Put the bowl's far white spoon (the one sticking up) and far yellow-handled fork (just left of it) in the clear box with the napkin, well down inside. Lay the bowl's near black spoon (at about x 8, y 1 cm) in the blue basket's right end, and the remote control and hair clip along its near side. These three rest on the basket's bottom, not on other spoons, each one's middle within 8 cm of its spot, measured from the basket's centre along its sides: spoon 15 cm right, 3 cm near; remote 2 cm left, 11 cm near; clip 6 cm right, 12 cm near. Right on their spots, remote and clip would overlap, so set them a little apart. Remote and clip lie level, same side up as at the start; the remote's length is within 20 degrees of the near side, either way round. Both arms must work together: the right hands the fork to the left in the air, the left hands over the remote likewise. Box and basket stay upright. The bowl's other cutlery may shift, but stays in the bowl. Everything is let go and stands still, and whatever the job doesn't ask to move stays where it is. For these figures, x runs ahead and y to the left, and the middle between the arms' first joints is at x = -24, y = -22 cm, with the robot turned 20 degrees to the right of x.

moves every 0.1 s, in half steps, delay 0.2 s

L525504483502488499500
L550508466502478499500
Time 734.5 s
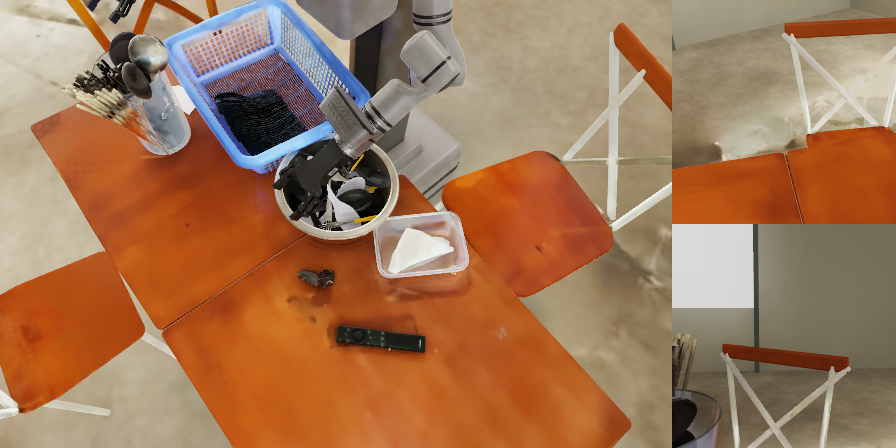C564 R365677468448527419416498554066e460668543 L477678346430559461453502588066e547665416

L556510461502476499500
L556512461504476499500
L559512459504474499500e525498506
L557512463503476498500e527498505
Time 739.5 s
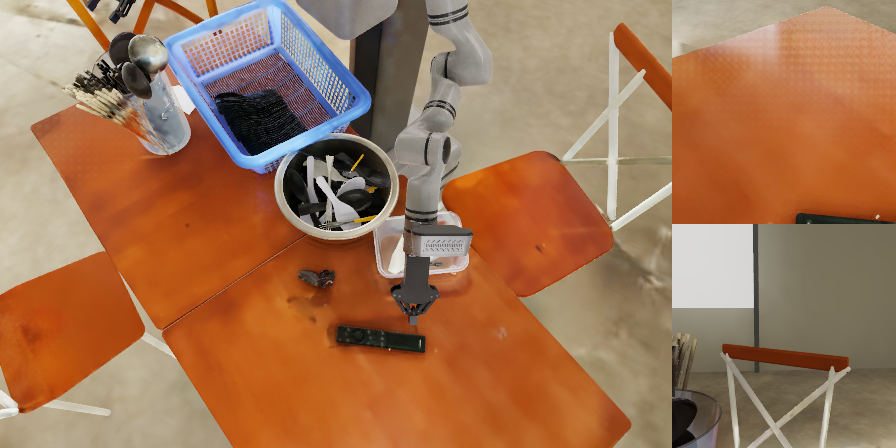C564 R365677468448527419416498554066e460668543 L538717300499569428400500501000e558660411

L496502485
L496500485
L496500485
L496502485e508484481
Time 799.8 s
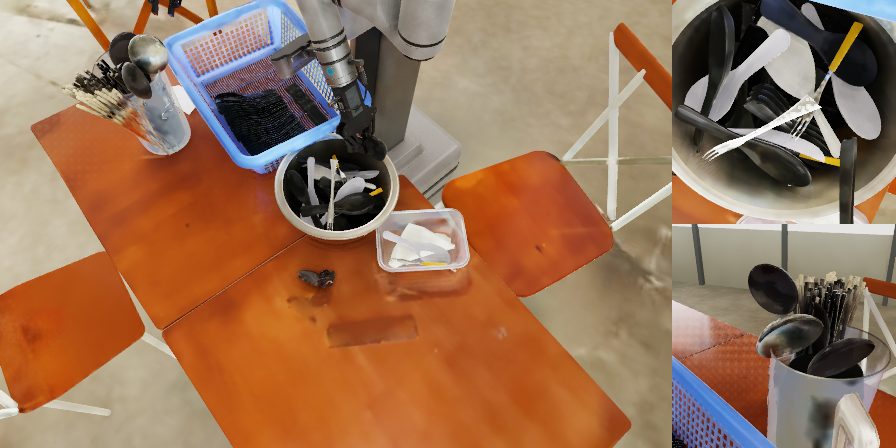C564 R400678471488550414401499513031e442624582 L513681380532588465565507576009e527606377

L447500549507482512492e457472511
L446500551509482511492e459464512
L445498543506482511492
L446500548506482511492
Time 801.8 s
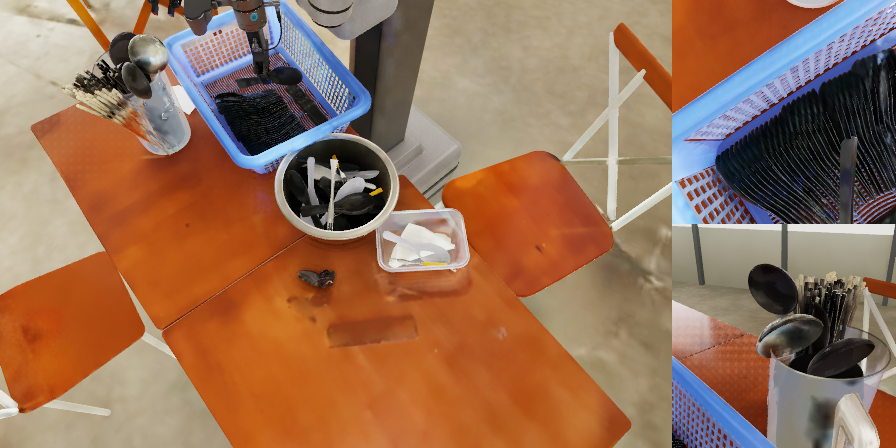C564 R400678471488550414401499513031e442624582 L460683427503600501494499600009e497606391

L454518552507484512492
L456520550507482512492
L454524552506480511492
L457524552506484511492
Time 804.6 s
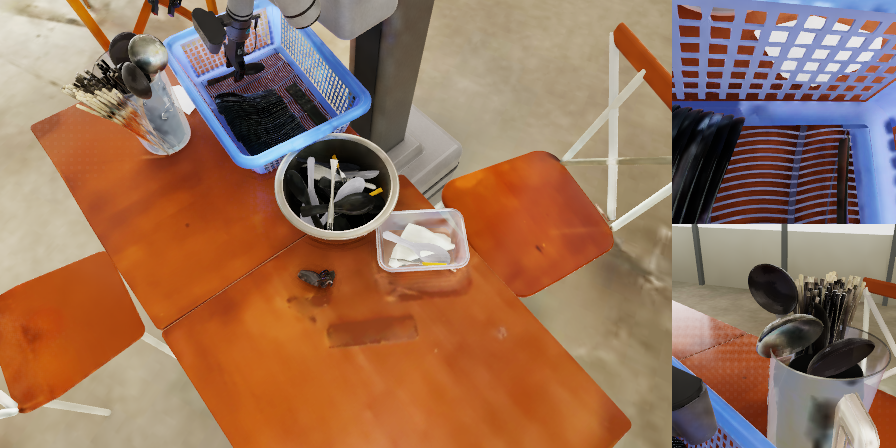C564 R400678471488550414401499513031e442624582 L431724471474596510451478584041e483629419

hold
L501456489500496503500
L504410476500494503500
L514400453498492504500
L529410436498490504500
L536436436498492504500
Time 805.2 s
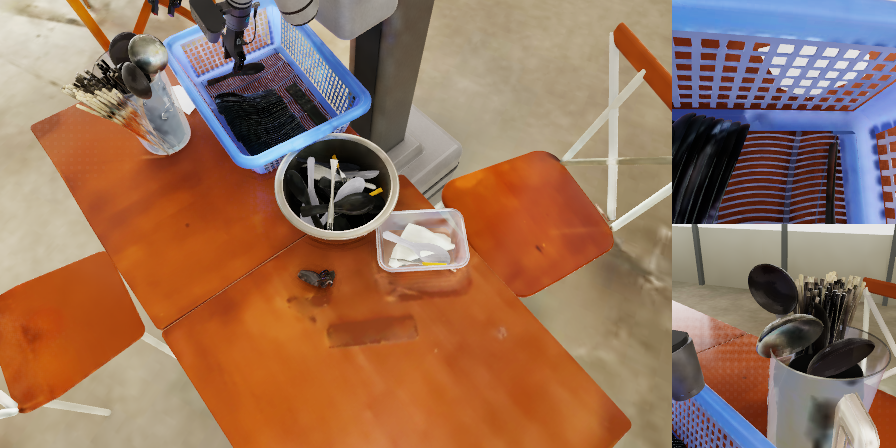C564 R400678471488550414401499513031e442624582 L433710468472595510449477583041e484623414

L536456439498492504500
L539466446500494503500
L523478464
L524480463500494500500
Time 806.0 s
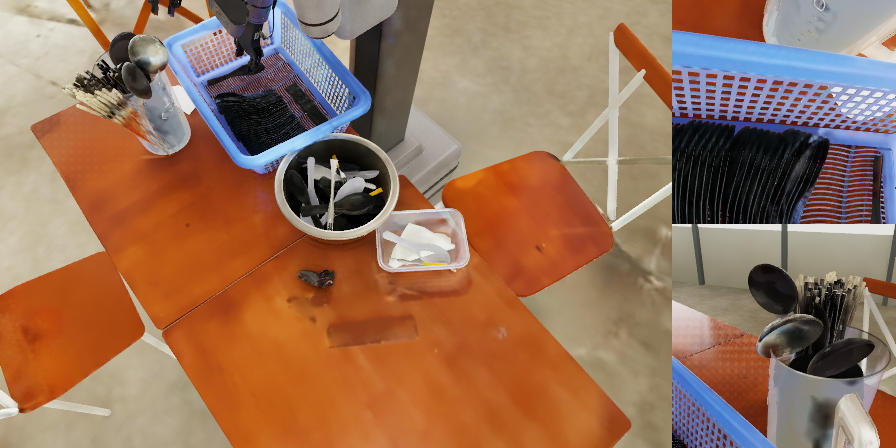C564 R400678471488550414401499513031e442624582 L448694448468594507444475579041e495613394

L534478453
L537474440498494501500
L523484459501494502500
L522488457501494502500
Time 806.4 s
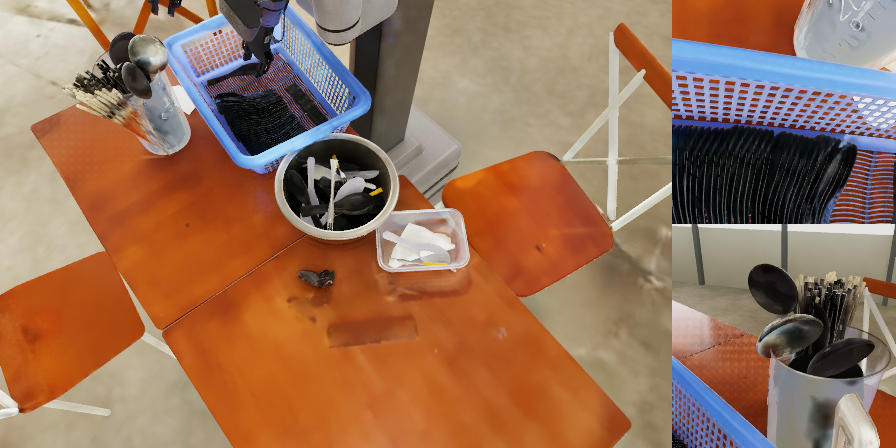C564 R400678471488550414401499513031e442624582 L454689440467594506442475577041e503610387

L530484448501494502500
L536482436498492501500
L522488457
L521492455500496500500
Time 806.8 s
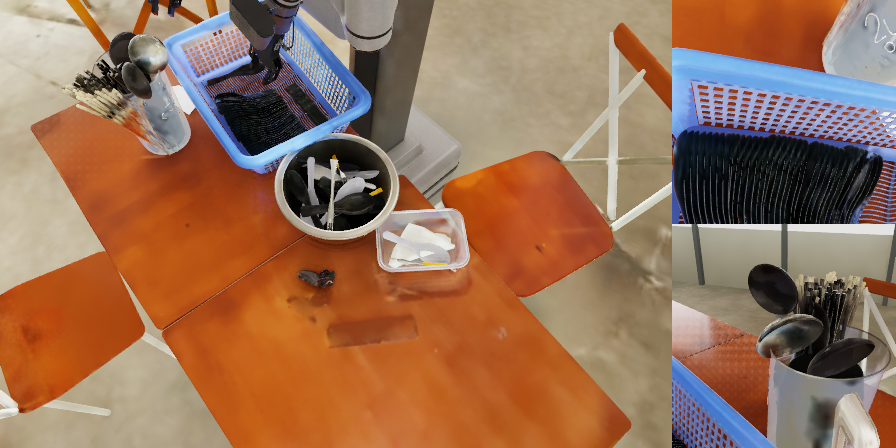C564 R400678471488550414401499513031e442624582 L459686430465594505439474575041e515607381

L525490445501496502500
L531490430500490503500
L521494455501492502500
L520498454
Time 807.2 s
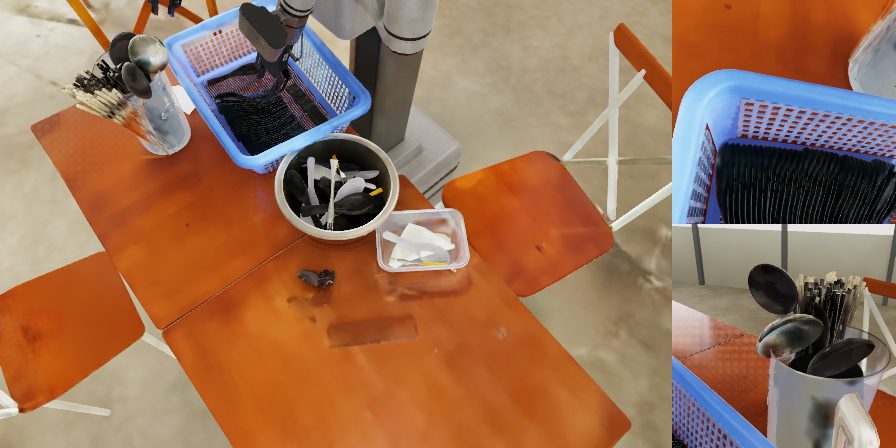C564 R400678471488550414401499513031e442624582 L464683419464593503438473574041e528604377

L520496441501496502500
L526498426500490503500
L520500454500492500500
L518500452500492500500
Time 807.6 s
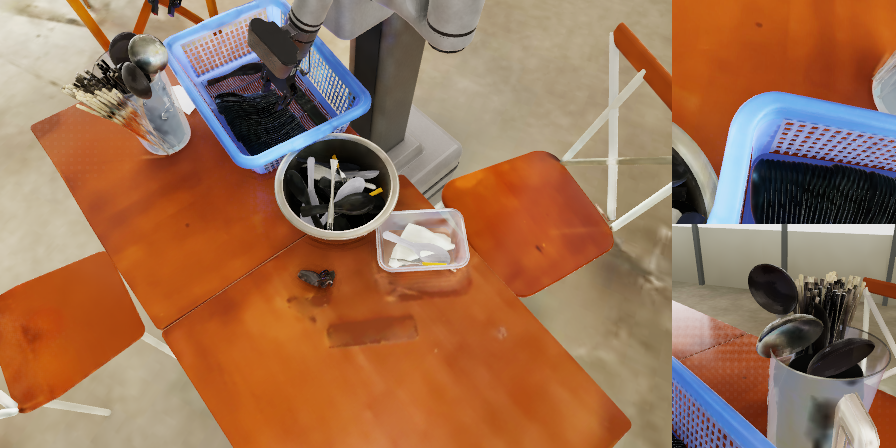C564 R400678471488550414401499513031e442624582 L467682408462593503437472572041e542601376

L518498442501494502500
L526500426501490502500e563500512
L518500455500494500500e539504507
L521504455502494499500
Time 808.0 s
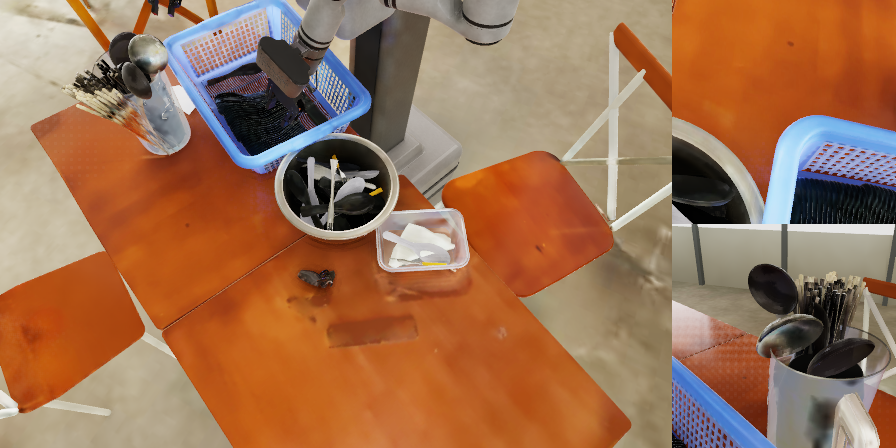C564 R400678471488550414401499513031e442624582 L471682397461592501435471570041e552600377

L521502443501496502500
L527502428501490502500
L518502458501492502500
L521506458501494502500
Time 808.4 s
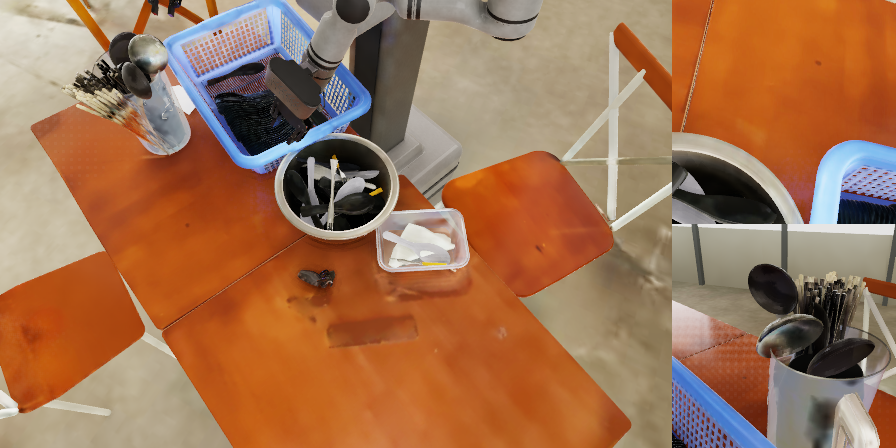C564 R400678471488550414401499513031e442624582 L475682386461592500433471568041e560600380

L526508446501496502500
L534512433501490502500
L520508461501494502500
L523512461500494500500
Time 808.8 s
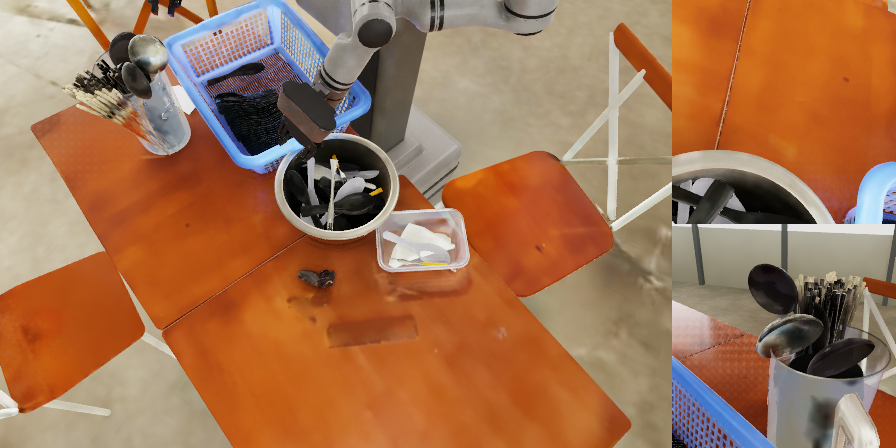C564 R400678471488550414401499513031e442624582 L479683375459591499431470566041e566600382

L529514449501494502500
L537520440501492502500e523530510
L522516467501494502500e515526506
L528524470503494500500
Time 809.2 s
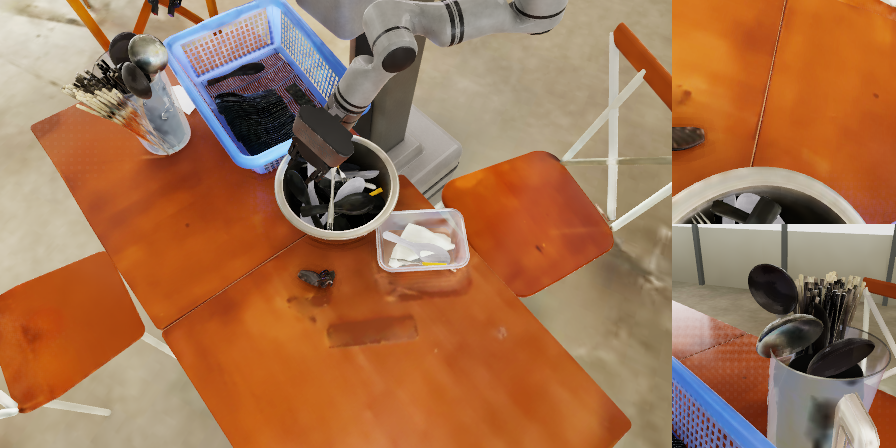C564 R400678471488550414401499513031e442624582 L484685364458591497429470563041e570602384

L534526456
L540530448501492502500
L523520471502494503500
L526524472502496503495
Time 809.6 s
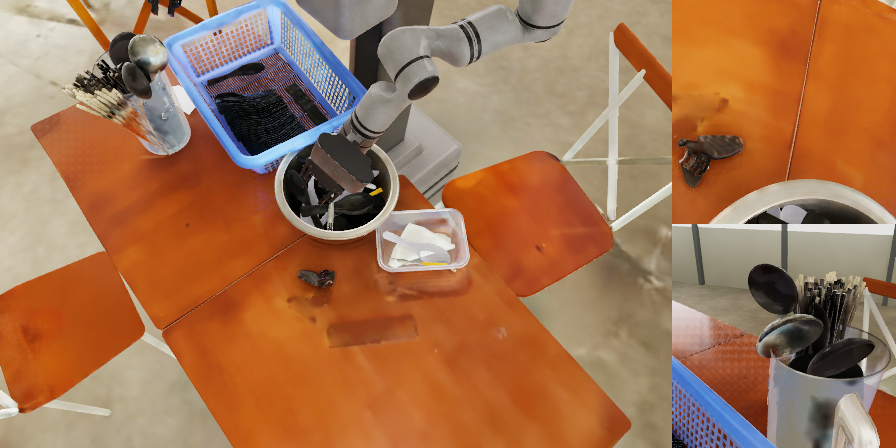C564 R400678471488550414401499513031e442624582 L491689355458591495427469561041e572606385

L533530461501496502495
L542536459503492500500
L527524476
L521520481501496502500
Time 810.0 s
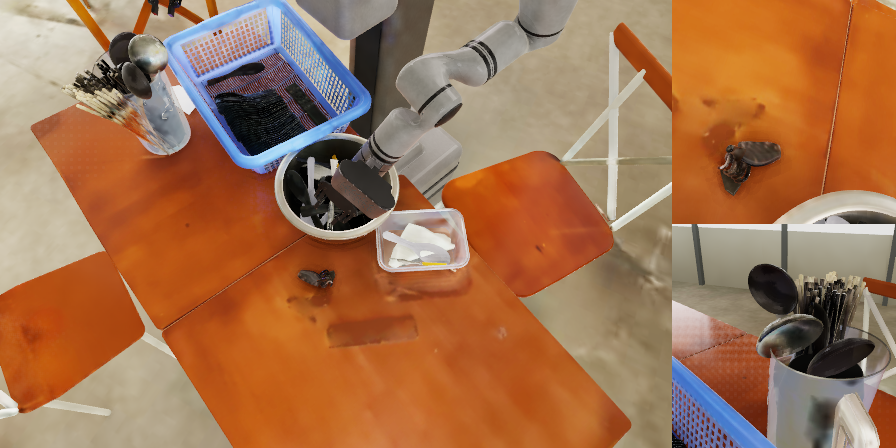C564 R400678471488550414401499513031e442624582 L497695347457590494426468559038e574610386

L519518480e501528504
L519518480501496502500e501528504
L517518486
L514514489
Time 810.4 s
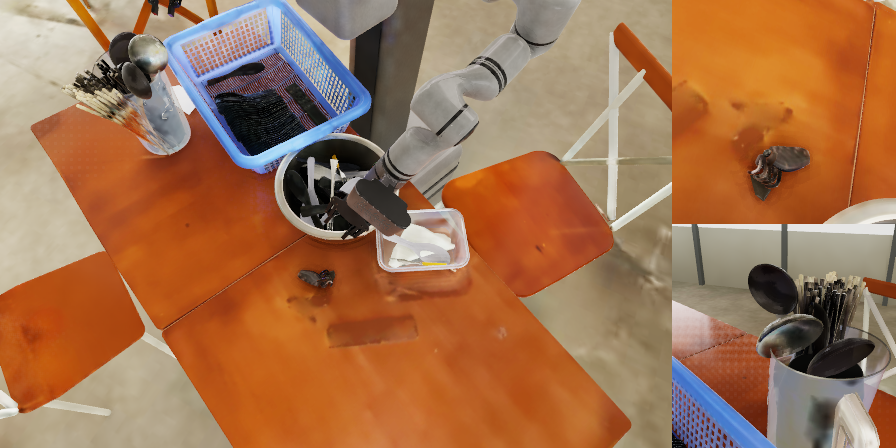C564 R400678471488550414401499513031e442624582 L501698343456590493425467557038e574614387

L509512493501498502500
L505510493
L507508492
L507506492
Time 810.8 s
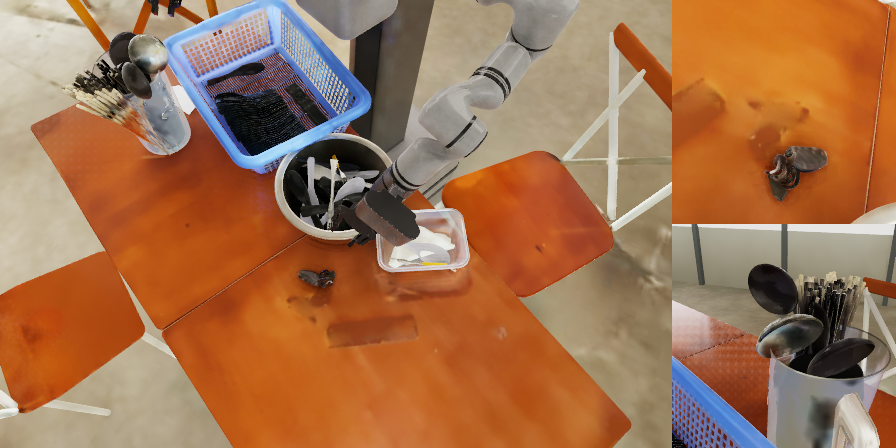C564 R400678471488550414401499513031e442624582 L504700340456589493425467557038e574617387

L505506493501498502500
L505506496
L502504499
hold
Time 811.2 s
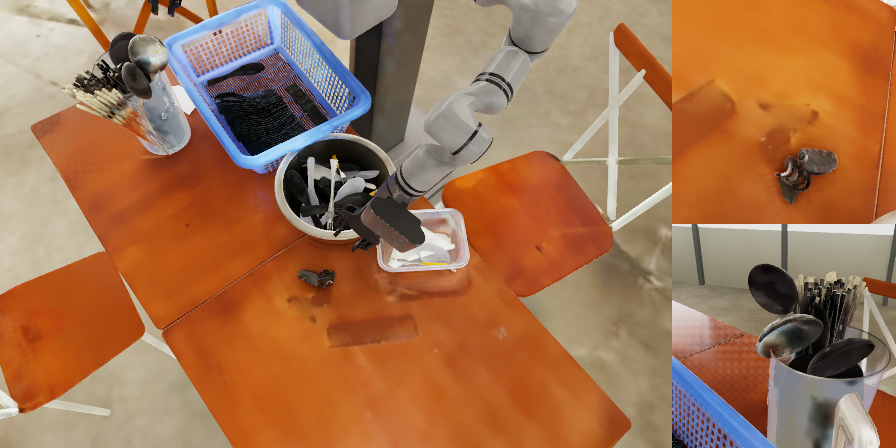C564 R400678471488550414401499513031e442624582 L505701338455589493424466556038e574618387

hold
L498502504
L498502504
hold
hold
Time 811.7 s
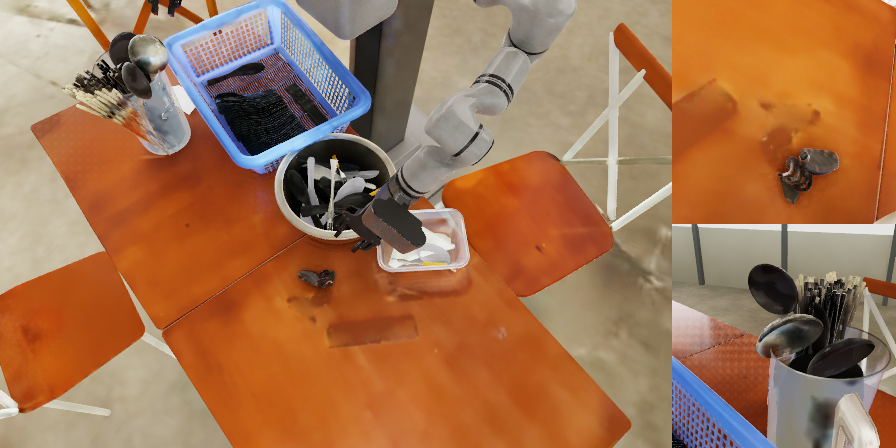C564 R400678471488550414401499513031e442624582 L505701338455589493424466556038e573619387

hold
L489514476497498502500
L476526450492496503500
L471528454495496504500
L465530459495498504500
L465538456494498505500
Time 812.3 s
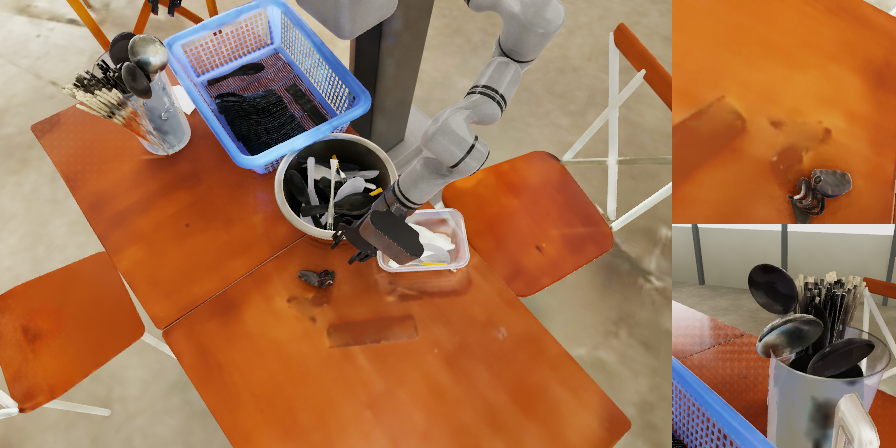C564 R400678471488550414401499513031e443624582 L502705331454588489423466555038e568622385

L472526474
L480524491
L481530492
L481538495
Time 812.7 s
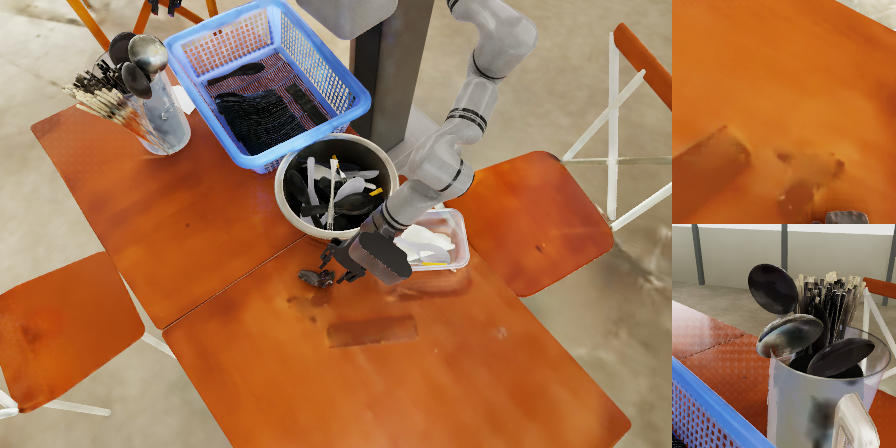C564 R400678471488550414401499513031e443624582 L497711324452586486424466555038e560627383

L478536497
L486520498500500500463
L494506502500500500463
L500500500499500498476
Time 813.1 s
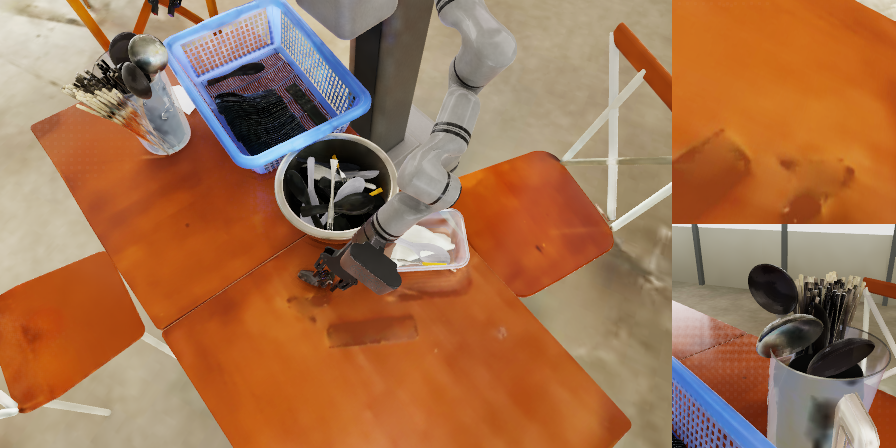C564 R400678471488550414401499513031e443624582 L494717324452586486424466555025e555630382

L503502500499502498488
L504502499499502498489
L504502499502500499490
L504502502502500499491
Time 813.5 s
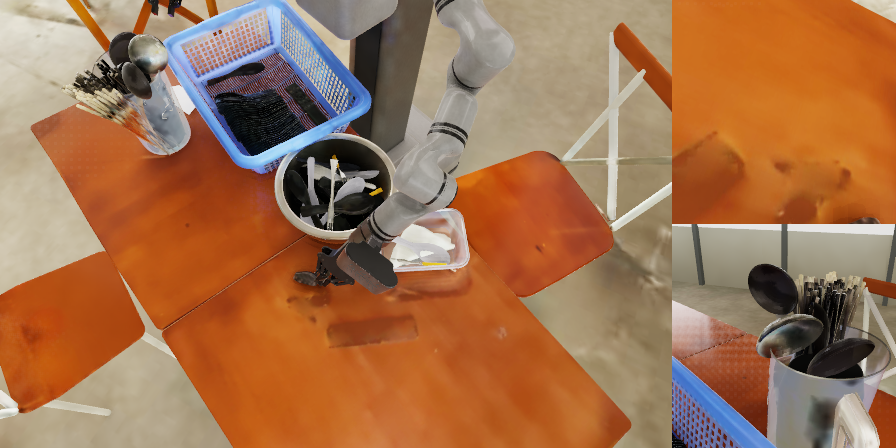C564 R400678471488550414401499513031e443624582 L493717323451586486424466555010e555630382

L501502502500500500492
hold
L503464500
L501426502
